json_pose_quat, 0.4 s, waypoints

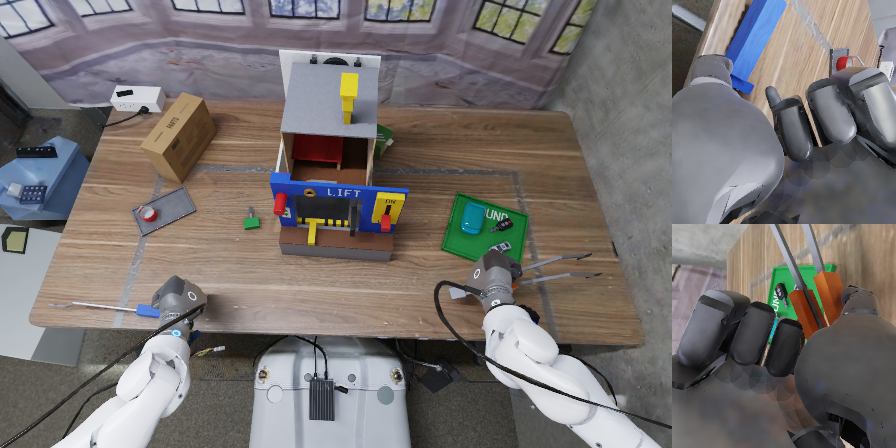R 393 -368 115, 19 -76 -62, -97 -22 -2, 40, tips -56 -135 240, -52 -185 239, -21 -141 139, -5 -146 136, 10 -156 126. L 331 357 62, 5 67 -74, 100 -8 0, 45, tips -50 136 230, -50 192 229, -19 147 133, 2 149 132, 19 156 121. Camera 150 12 880, 44 -1 -90, 1 -100 2
{"right": {"position": [0.393, -0.368, 0.115], "rotation": [0.264, 0.700, -0.565, 0.348], "gripper": 0.040, "thumb": [-0.056, -0.135, 0.240], "index": [-0.052, -0.185, 0.239], "middle": [-0.021, -0.141, 0.139], "ring": [-0.005, -0.146, 0.136], "little": [0.010, -0.156, 0.126]}, "left": {"position": [0.331, 0.357, 0.062], "rotation": [0.245, -0.683, -0.634, -0.266], "gripper": 0.045, "thumb": [-0.050, 0.136, 0.230], "index": [-0.050, 0.192, 0.229], "middle": [-0.019, 0.147, 0.133], "ring": [0.002, 0.149, 0.132], "little": [0.019, 0.156, 0.121]}}

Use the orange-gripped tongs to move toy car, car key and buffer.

{"right": {"position": [0.375, -0.382, 0.060], "rotation": [0.303, 0.668, -0.586, 0.343]}, "left": {"position": [0.333, 0.366, 0.052], "rotation": [0.245, -0.684, -0.634, -0.267], "gripper": 0.048, "thumb": [-0.050, 0.136, 0.229]}}
